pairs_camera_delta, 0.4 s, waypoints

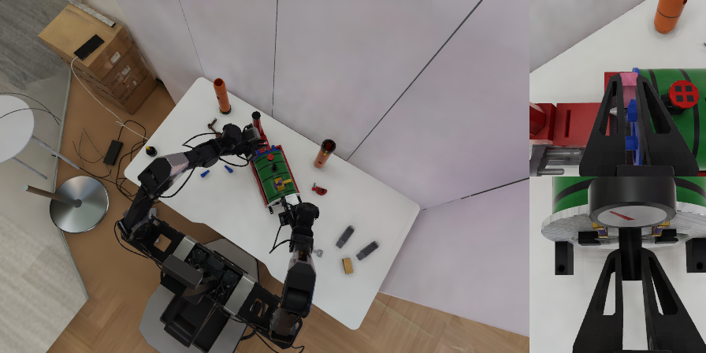R 88 111 1195, -25 -45 86, 95 -31 11, 15. L -4 -125 1177, 82 -15 55, 33 91 -24, 11. Camera 1323, 0 -26 -97

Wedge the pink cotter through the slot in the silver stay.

R: position x=-2 y=-5 z=+0 rotation rx=+1.3 ry=+0.1 rz=-0.6 grip=-4 | L: position x=-1 y=+3 z=+14 rotation rx=-0.3 ry=+0.3 rz=-0.2 grip=-11
